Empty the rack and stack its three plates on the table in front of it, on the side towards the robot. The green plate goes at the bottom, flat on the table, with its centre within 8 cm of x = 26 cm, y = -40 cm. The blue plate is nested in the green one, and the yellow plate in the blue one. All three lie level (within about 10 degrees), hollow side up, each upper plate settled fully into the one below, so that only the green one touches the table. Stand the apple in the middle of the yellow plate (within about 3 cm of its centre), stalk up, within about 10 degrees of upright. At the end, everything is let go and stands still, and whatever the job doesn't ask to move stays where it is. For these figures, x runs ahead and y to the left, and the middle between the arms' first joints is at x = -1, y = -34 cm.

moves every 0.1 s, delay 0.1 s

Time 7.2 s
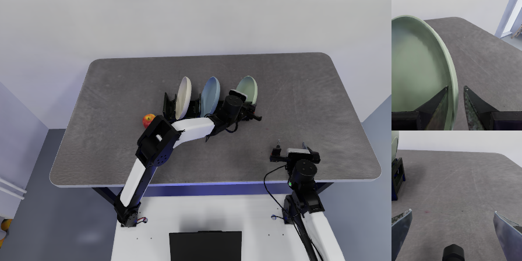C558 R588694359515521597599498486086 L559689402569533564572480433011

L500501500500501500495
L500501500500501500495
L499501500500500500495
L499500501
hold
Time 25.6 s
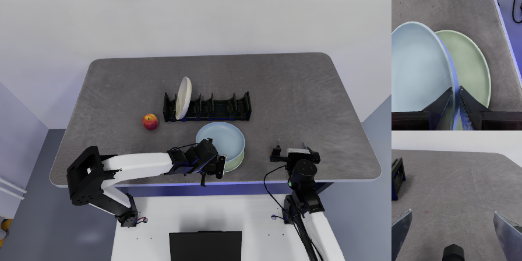C558 R588694359515521597599498486086 L518702344551576540480556419006

L501504499503502499495
L501506497503502500495
L501505498
L502503499
L501503500
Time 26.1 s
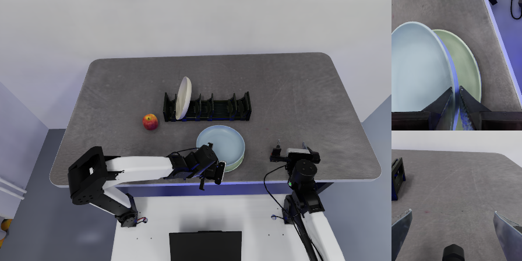C558 R588694359515521597599498486086 L517706342551576540477557421006

L501503499
L501503499
L501501500
L501499501
L501497502
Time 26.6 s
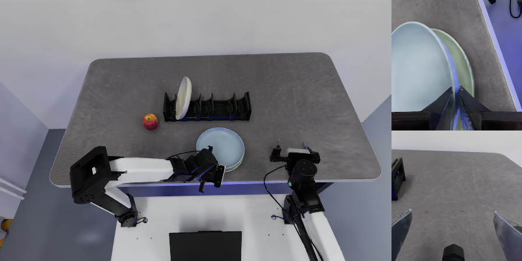C558 R588694359515521597599498486086 L517709341551576540476558422005

L501497502
L501497502
L501497502
L501497502
L501498501
L501498501
L501498501
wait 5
L501505502502501500495
L501510503503502499495
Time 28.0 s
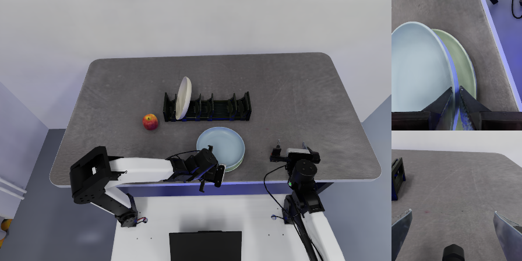C558 R588694359515521597599498486086 L518708341552575541477559423005

L501512503503502499495
L500511502
L501509501502501499495
L501510501
L500510501
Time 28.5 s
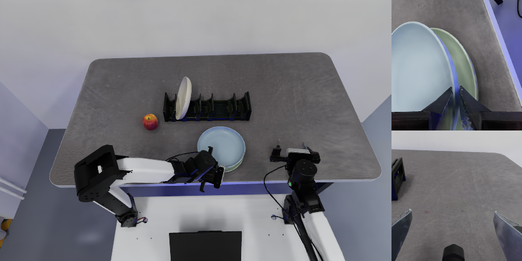C558 R588694359515521597599498486086 L518712343554572543477562425005

L500508501501501500495
L499508500
L499506499
L499504499
L499504498
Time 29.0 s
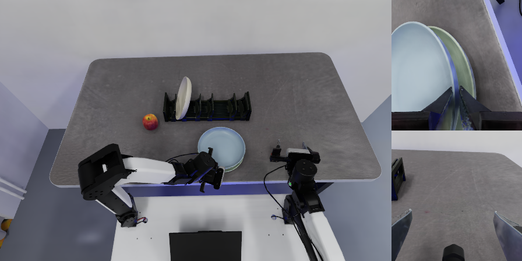C558 R588694359515521597599498486086 L519714343555571544477563426005

L499504498
L499503498
hold
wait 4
L501500502492500503514
L501499504484500505508
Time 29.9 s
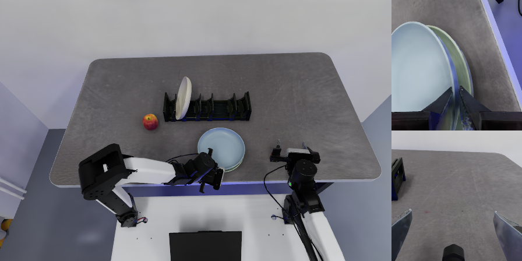C558 R588694359515521597599498486086 L518715343554572543476562425006

L500500502479500506506
L497505498477500507500
L496508494476500507500
L496506493476500507500
L495505491483500505500
